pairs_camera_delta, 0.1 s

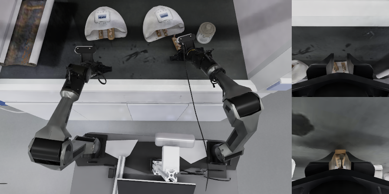R 178 -228 945, -21 -35 91, -95 30 -10, 18. L -222 -132 841, 1 -24 97, -100 0 1, 29. Camera 852, 0 -31 -95

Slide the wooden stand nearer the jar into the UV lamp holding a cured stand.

R: position x=-1 y=-9 z=-10 rotation rx=+2.4 ry=-0.5 rz=-0.1 grip=-14 | L: position x=+0 y=+0 z=+0 grip=-1
